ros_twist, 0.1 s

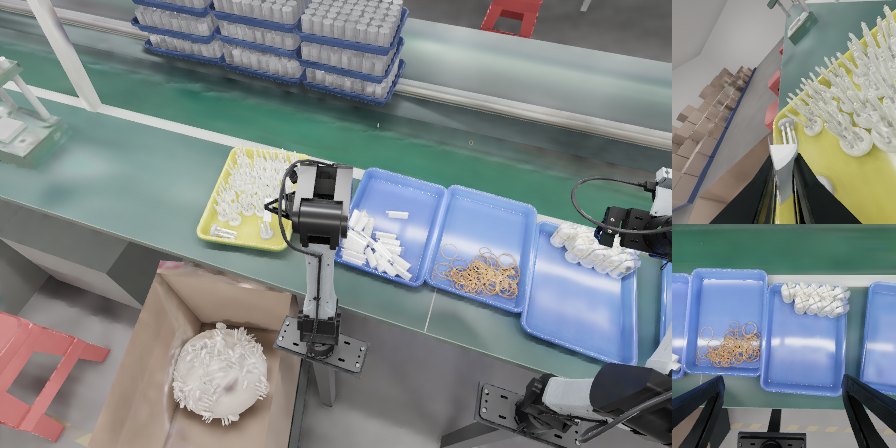R 282 -268 312, 47 3 -88, 3 -100 -2, 98. L 262 460 115, -22 96 -18, 71 3 -70, 16. Camera -234 107 923, 52 18 -84, 33 -95 -1

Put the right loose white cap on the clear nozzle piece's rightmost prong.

right_twist: {linear: {x: 0.000, y: 0.000, z: 0.000}, angular: {x: 0.00, y: 0.00, z: 0.00}}
right_gripper: {position: 0.098}
left_twist: {linear: {x: -0.032, y: -0.004, z: 0.014}, angular: {x: 0.17, y: -0.69, z: 0.17}}
left_gripper: {position: 0.012}
